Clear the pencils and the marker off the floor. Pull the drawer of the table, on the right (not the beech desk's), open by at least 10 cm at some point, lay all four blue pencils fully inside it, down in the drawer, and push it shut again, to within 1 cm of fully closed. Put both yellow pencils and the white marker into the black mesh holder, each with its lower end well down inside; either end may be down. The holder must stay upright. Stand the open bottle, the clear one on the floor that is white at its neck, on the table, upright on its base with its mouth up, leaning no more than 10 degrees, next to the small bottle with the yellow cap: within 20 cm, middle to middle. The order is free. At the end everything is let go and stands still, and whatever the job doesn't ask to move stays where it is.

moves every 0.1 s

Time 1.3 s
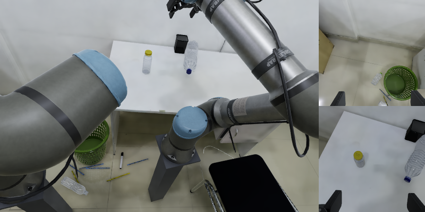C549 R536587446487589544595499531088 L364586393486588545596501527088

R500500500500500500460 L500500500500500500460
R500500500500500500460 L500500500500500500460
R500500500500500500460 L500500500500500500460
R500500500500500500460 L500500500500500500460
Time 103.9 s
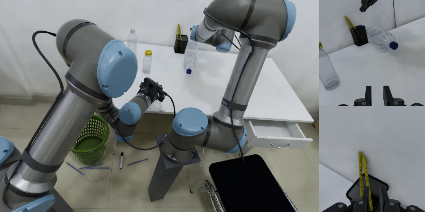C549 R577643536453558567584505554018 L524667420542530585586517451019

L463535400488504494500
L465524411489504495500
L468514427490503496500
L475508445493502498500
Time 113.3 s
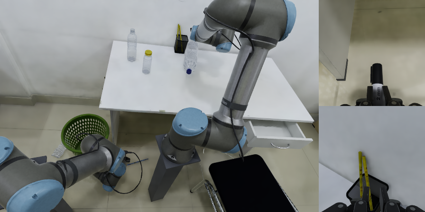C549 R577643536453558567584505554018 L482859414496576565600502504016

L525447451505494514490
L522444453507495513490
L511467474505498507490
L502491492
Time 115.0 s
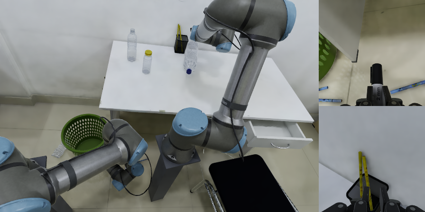C549 R577643536453558567584505554018 L490835399474582552597523512016

L495451480480491507490
L487442470479490508490
L479432459478488509490
L470423449477487510490
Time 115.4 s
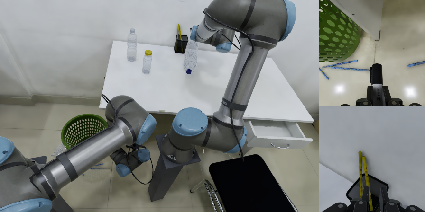C549 R577643536453558567584505554018 L486818389462588528592536515016

L462415439478486511490
L456410431479485512490
L452407425480485512490
L450407423481485513490
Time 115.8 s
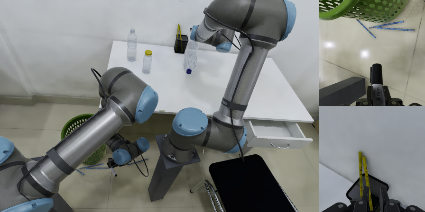C549 R577643536453558567584505554018 L467782361445583491581556519016

L450410424483486512490
L453417427486487512490
L458427434488489511490
L465439445490491510490
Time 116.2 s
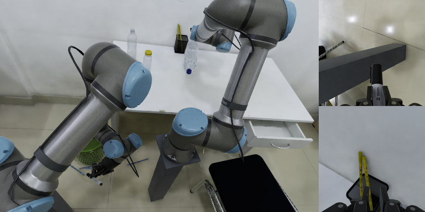C549 R577643536453558567584505554018 L450753335436570468568571519016

L474454459493494507490
L484471474496496504490
L493488489
L499497498
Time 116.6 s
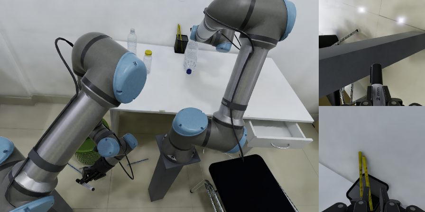C549 R577643536453558567584505554018 L445743326434564461563575518016

hold
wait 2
L505497503
L515490508500497498490
L531478515499494496490
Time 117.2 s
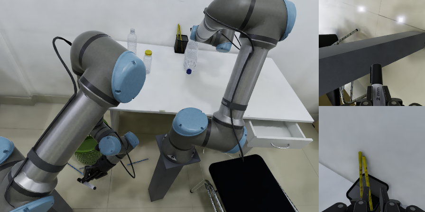C549 R577643536453558567584505554018 L448741328436565460564575519016

L545464521499491495490
L556450525499489494490
L560435526499487493490
L561421525499486492490
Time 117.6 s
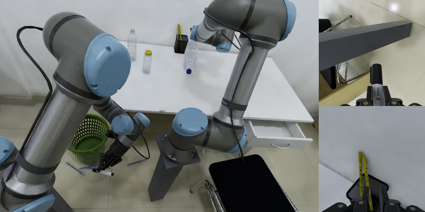C549 R577643536453558567584505554018 L467722336447569450566570527016

L558411522498486491490
L552406516498486492490
L544408510498488492490
L534416504499489494490
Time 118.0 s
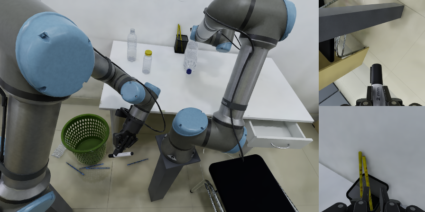C549 R577643536453558567584505554018 L485689341463572441567565536016

L524433501499492495490
L513456500499495497490
L506480500
L501495500
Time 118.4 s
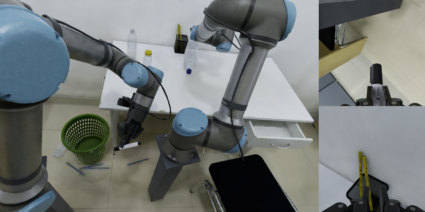C549 R577643536453558567584505554018 L490675341469572438567563539016

hold
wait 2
L509499513502497497490
L532495551508489489490
L560485608517478478490
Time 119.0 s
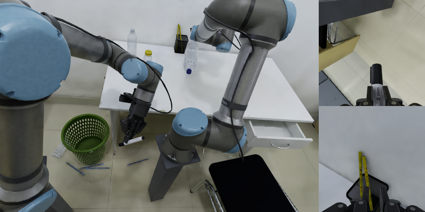C549 R577643536453558567584505554018 L497673352481578440569554548016

L573466666524469469490
L548471622517478478490
L535452644521477475490
L519427670526476472490
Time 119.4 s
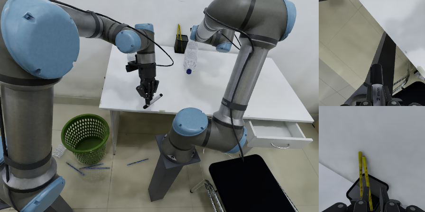C549 R577643536453558567584505554018 L516659404525590464560515578015

L514433653524479475490
L491423639523482478490
L475414631524484479490
L476421617522486482490
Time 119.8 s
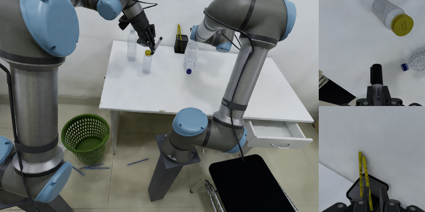C549 R577643536453558567584505554018 L514632454554584499540476589015

L474439579516491487490
L480460548511494492490
L482465541509495493490
L495493509
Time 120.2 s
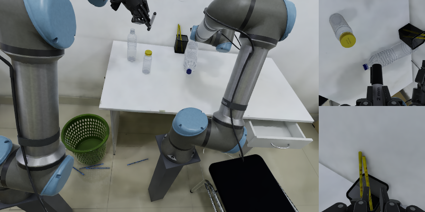C549 R577643536453558567584505554018 L507614476564575518527456586015

hold
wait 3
R494492494502498500500
R477470479508493500500
R454442455517485499500
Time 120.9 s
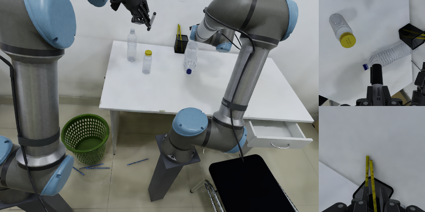C549 R572636531450554568581502559018 L506614476564575518527457586015

R436420430525478498500
R427413409530474497500
R428417396532474496500
R436430394531476496500
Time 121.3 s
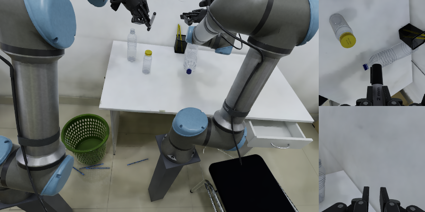C549 R546607499431531565559473576018 L506614476564575518527457586015

R451449407526481497500
R469470436517487498500
R486488470507494499500
R497497493
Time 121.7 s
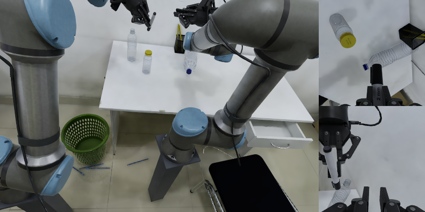C549 R536596478422521559547457577018 L506614476564575518527457586015

hold
hold
hold
R480500486500493500500
R445501459500480499500
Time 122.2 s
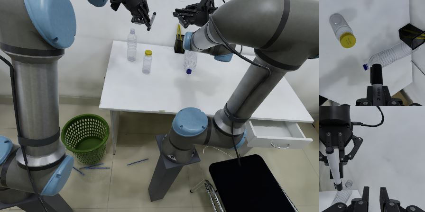C549 R532596476419521555543457580018 L506614476564575518527457586016

R431502445501475499500
R456501462501483500500
R487501487500495500500
hold
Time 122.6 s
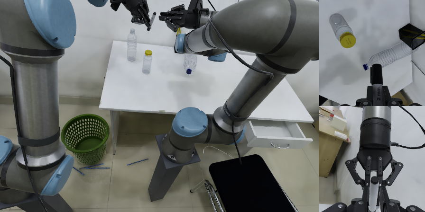C549 R517596464411522539527457586018 L506614476564575518527457586016

hold
hold
hold
R495502503500500500514
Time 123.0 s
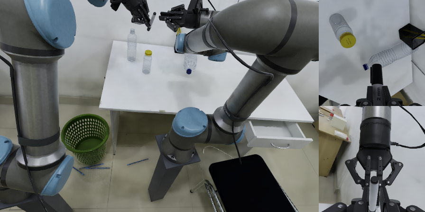C549 R517596464411522539527456586018 L506614476564575518527457586016

R491503505500500500514
R487505507500500500513
R487504507
R486505507
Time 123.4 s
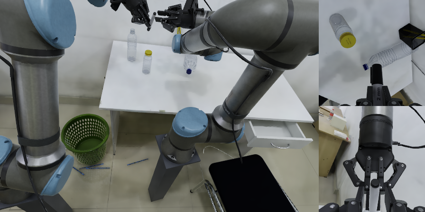C549 R513598466411522539527456586032 L506614476564575518527457586016

R486504507
R488503506
R490502505
R495501503500500500468
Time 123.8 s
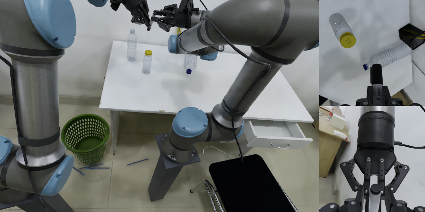C549 R509599468411522539527456586031 L506614476564575518527457586016

R497500502500500500468
R500500501500500500469
R500500501500500500484
R500500501500500500484 L500500500500500500514
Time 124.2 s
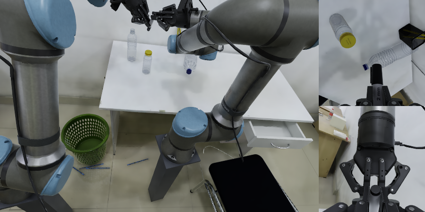C549 R508599468411522539527456586016 L506614477564575518527457586016

R500500501500500500484 L500500500500500500513
L501500500500500500513
L501500500500500500505
R500499500 L498495499
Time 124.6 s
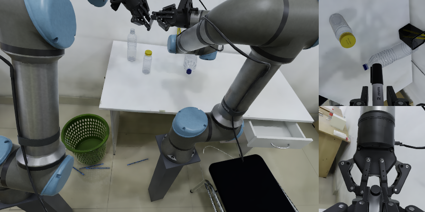C549 R508599469411522539527456586016 L506614477564575518527457586029

R500497500 L494490498
R500497500 L494490498
R500494500 L495487499
R500493499 L495486499
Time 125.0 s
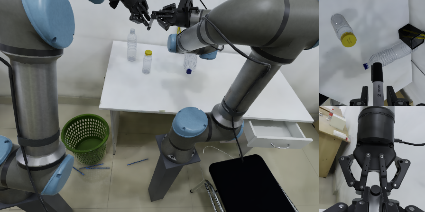C549 R508598469411522539527457586016 L505611476564575517527457586029

R500491499 L494483498
R500490499 L495483498
R500489500 L496482498
R500489500 L496483499
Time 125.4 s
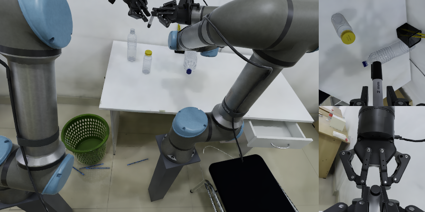C549 R508595469411522539527457586016 L503606476564575517527457586029

R500489500 L496483499
R500488500 L496483499
R500489500 L497484499
R500494499 L498489499
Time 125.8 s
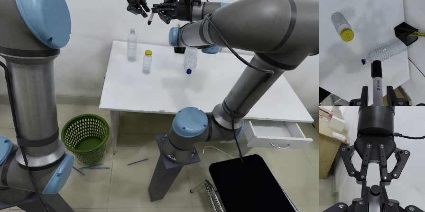C549 R508591469411522539527457586016 L502601475564575517527457586029

R500498499 L499495500
L499497500
L499497500
L499498499
L500498499
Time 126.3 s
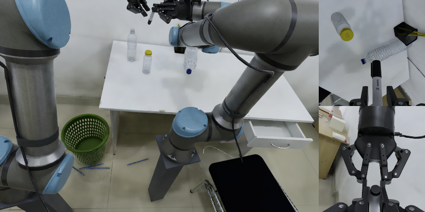C549 R508591469411522539527456586016 L502600475564575517527457586029

hold
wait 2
R504503511498503500490
R516511541492511500490
R536523581485523500490
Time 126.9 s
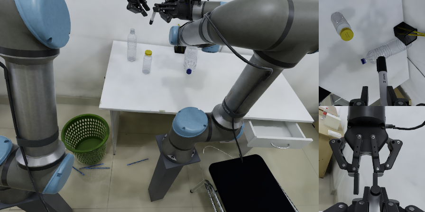C549 R512593477414524545534461586016 L502600475564575518527457586029

R558537615480534501490
R580550631478542503490
R557536587485529503490
R567540582486530504490
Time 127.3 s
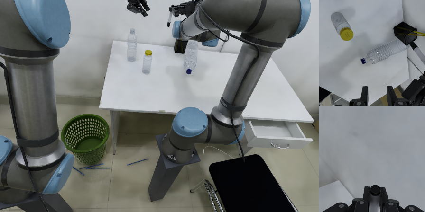C549 R534607514437535569568481571016 L502600475564575518527457586029

R579547582486533505490
R571542573488529505490
R566539556491526505490
R560534544493523505490
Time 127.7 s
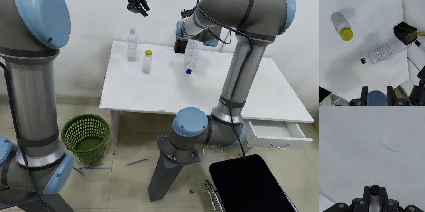C549 R560622539463543582590494543016 L502600475564575518527457586029

R562535544493523504490
R529516518497510502490
R507505505
hold
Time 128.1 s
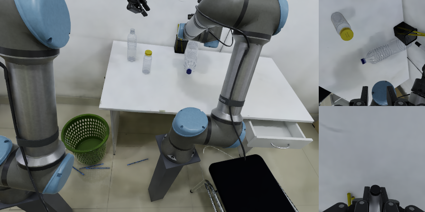C549 R571628546474546585595498530016 L502600475564575518527457586029

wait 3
R498503501
R497506500
R496510500
R496512500
R497515500
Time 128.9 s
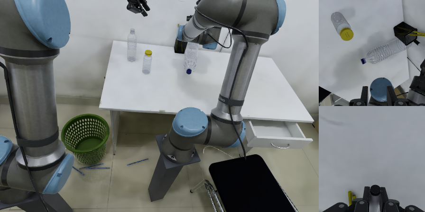C549 R570631547474545585595499530016 L502600475564575518527457586029

R498516500
R499518500
R499517501
R499518501
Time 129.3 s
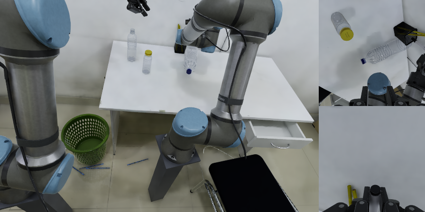C549 R570637547474545585595499530016 L502600475564575518527457586029

R499518500
R499518500
R500518500
R500518500
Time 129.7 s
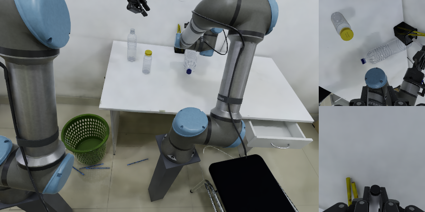C549 R570642547474545585595499530016 L502600475564575518527457586029

R500518500
R500517500
R500518500
R499518500
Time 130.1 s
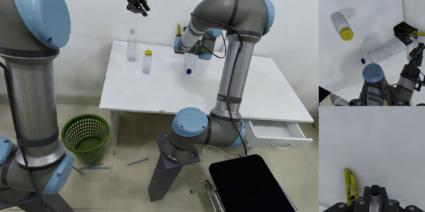C549 R570649548474545585595499530016 L502600475564575518527457586029

R499518500
R500516500
R500515500
R500512500
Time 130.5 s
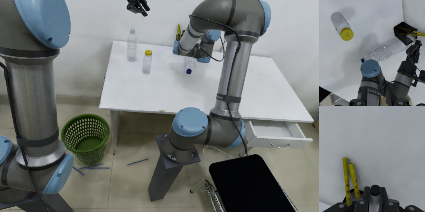C549 R570654548474546585595499530016 L502600475564575518527457586029

R500510500
R500505500500500500514
R500502500500500500514
R500500500500500500514
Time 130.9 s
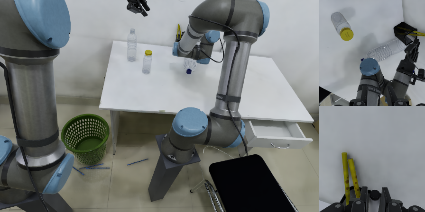C549 R570656548474546585595499530023 L502600475564575518527457586029

R500501500500500500507
hold
R500500500
R501499495
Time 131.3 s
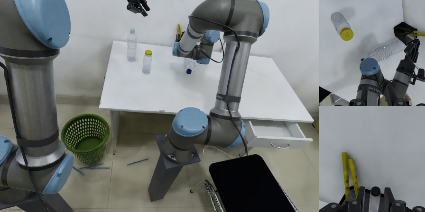C549 R570656548474545585595499530030 L502600475564575518527457586029

R503499491
R504499486
R505498487
R503498490
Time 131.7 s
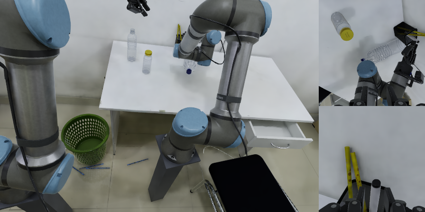C549 R571656544474546585595499530030 L502600475564575518527457586029

R503498492
R503498491
R503498491
R503495490500500500492
